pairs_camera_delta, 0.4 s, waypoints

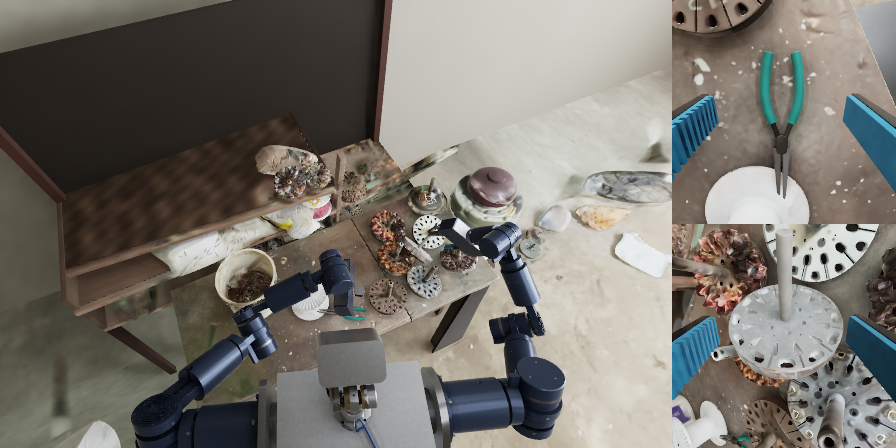R 368 59 1356, -41 11 91, 78 57 28, 74. L 56 266 1289, 24 56 79, -8 82 -56, 72. Camera 1314, -2 -57 -82

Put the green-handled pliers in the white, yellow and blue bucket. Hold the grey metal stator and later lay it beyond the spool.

R: position x=-37 y=+14 z=+90 rotation rx=+0.3 ry=+0.2 rz=-0.2 grip=-37 | L: position x=+14 y=+51 z=+69 rotation rx=+0.1 ry=+0.2 rz=+0.5 grip=-4
